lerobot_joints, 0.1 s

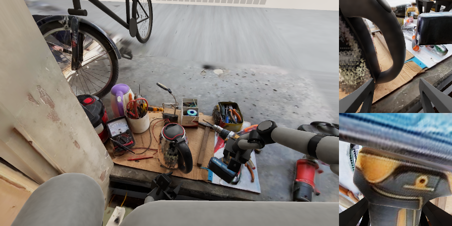R joints -31 35 -54 -64 -67 -35 -38, 463 -209 117, 5 11 -99, 45 89 12, 50. L joints 36 28 -14 -96 -6 -29 -21, 356 46 134, 71 -67 -22, -69 -72 -6, 56. Torso joints 239. Base. Camera 67 62 818, 70 2 -71, 1 -100 -1
{"right_j1.pos": -30.7, "right_j2.pos": 35.1, "right_j3.pos": -53.5, "right_j4.pos": -63.8, "right_j5.pos": -66.7, "right_j6.pos": -34.6, "right_j7.pos": -37.6, "right_grip.pos": 56, "left_j1.pos": 36.1, "left_j2.pos": 28.3, "left_j3.pos": -13.8, "left_j4.pos": -96.2, "left_j5.pos": -6.0, "left_j6.pos": -28.9, "left_j7.pos": -21.1, "left_grip.pos": 62, "t1.pos": 238.7, "forward.pos": 0.0, "left.pos": 0.0, "turn_left.pos": 0.0}

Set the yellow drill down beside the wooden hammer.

{"right_j1.pos": -30.9, "right_j2.pos": 30.8, "right_j3.pos": -52.4, "right_j4.pos": -59.9, "right_j5.pos": -70.0, "right_j6.pos": -36.6, "right_j7.pos": -38.0, "right_grip.pos": 12, "left_j1.pos": 36.1, "left_j2.pos": 28.3, "left_j3.pos": -13.8, "left_j4.pos": -96.2, "left_j5.pos": -6.0, "left_j6.pos": -28.9, "left_j7.pos": -21.1, "left_grip.pos": 62, "t1.pos": 238.7, "forward.pos": 0.0, "left.pos": 0.0, "turn_left.pos": 0.0}
